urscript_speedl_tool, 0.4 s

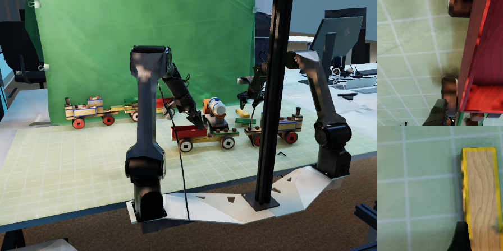R 286 441 1405, -14 87 47, 96 0 28, 58. L 33 399 1057, 48 87 7, -17 1 99, 72. Camera 499, 0 36 93, 100 0 0

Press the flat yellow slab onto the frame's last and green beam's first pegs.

speedl(in_tool([0.000, -0.010, 0.010, 0.01, 0.00, -0.02]), a=5) # right
rq_move(108) # right
speedl(in_tool([0.000, 0.000, 0.000, 0.00, 0.00, 0.00]), a=5) # left
rq_move(68) # left
